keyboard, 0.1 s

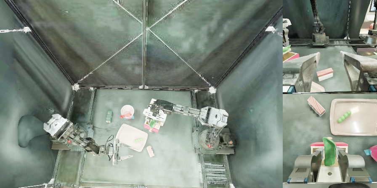R 69 1082 296, -11 95 -29, -93 1 37, 25. L -65 1039 110, 100 1 -2, -2 1 -100, 39. Camera 1237, 0 90 44, 100 0 0

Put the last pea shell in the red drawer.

R> f2 x13
